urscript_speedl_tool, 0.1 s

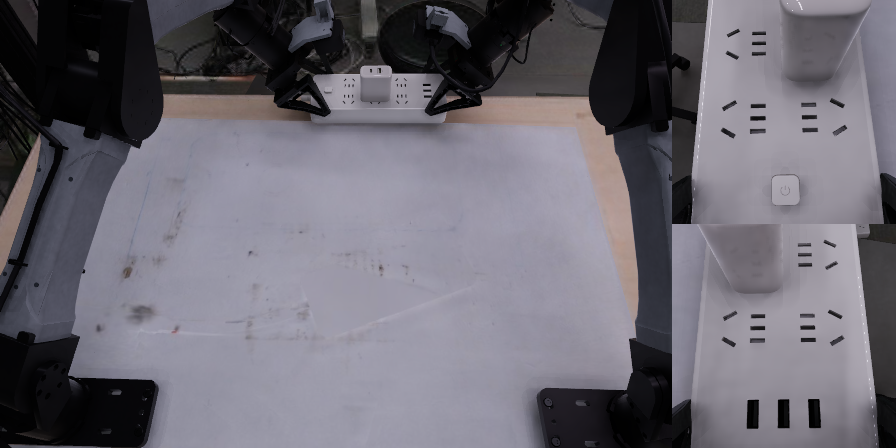R 142 529 572, -62 79 -2, 4 6 100, 87. L -29 533 579, 67 74 -7, -5 -4 -100, 87. Camera 569, -2 85 52, 100 2 0

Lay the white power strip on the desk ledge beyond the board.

speedl(in_tool([-0.032, 0.007, 0.038, -0.04, 0.01, -0.03]), a=5) # right
rq_move(65) # right
speedl(in_tool([-0.037, -0.006, 0.035, 0.00, 0.00, 0.00]), a=5) # left
rq_move(65) # left
